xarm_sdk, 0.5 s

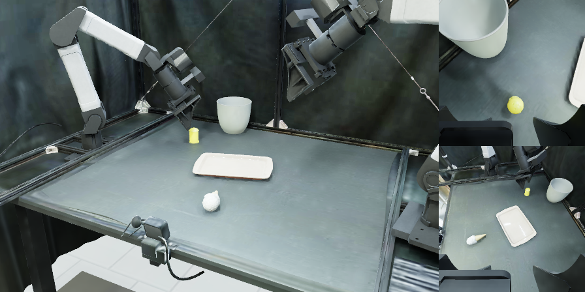R 49 -164 261, 12 73 -67, 99 -16 0, 74. L 210 276 67, 39 -40 -83, -72 -70 0, 73. Camera -835 -453 495, 81 46 -37, 50 -87 0
right.set_servo_cartesian([49.5, -163.8, 260.5, 179.6, -47.6, 81.3])
right.set_gripper_position(850)
left.set_servo_cartesian([210.3, 276.5, 67.2, -179.8, -34.3, -45.8])
left.set_gripper_position(837)

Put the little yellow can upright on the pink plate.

right.set_servo_cartesian([49.5, -163.9, 260.4, 179.6, -47.6, 81.3])
left.set_servo_cartesian([226.2, 253.9, 25.1, -179.4, -33.0, -46.5])
